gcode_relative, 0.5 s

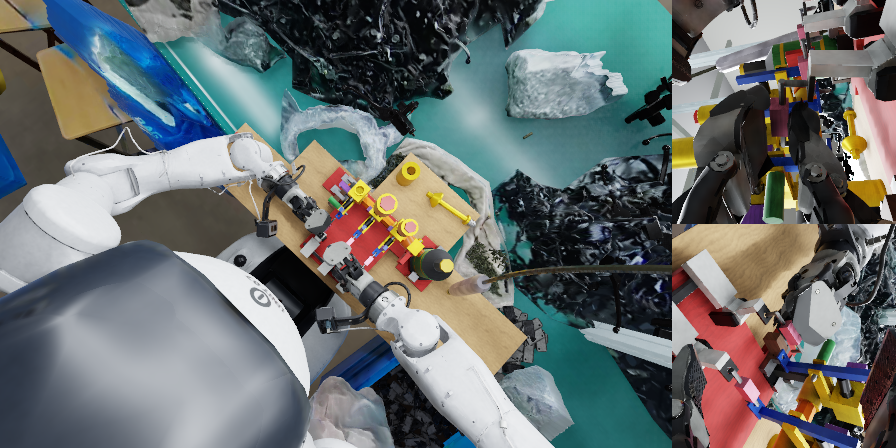R 226 -34 185, -5 89 -45, 31 44 84, 99. L 271 35 140, -2 -100 1, 20 -1 -98, 10. Camera 241 -31 985, 6 6 -100, 69 -73 0

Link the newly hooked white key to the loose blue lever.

T1 G91 G1 X0.0 Y0.0 Z0.0 A0.0 B0.0 C0.0 S100.2
T2 G91 G1 X1.6 Y-0.2 Z-5.6 A0.0 B0.0 C0.0 S0.0
